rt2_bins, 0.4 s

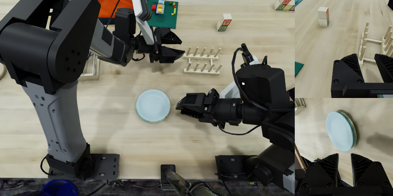R 164 -42 78, 26 70 -66, -23 -62 -75, 24. L 392 -48 78, 16 -96 -22, -99 -17 3, 38. Camera 22 57 530, 36 1 -93, 1 -100 -1

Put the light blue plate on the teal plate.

0 128 128 129 128 127 128 189 128 128 128 128 128 128 152
